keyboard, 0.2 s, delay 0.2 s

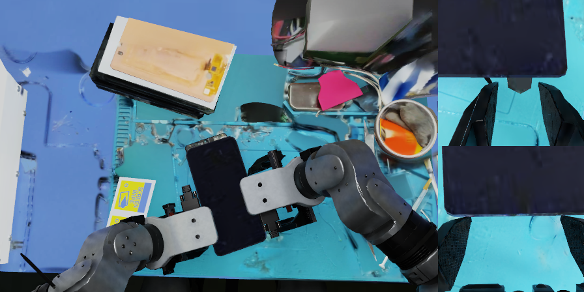R 41 688 46, -53 83 -16, -28 0 96, 76. L -45 692 -2, 54 83 12, 27 -3 -96, 34. Camera 704, -3 98 18, 100 3 0

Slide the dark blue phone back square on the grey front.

R> a1 w1 x1 L> w1 q1 x1
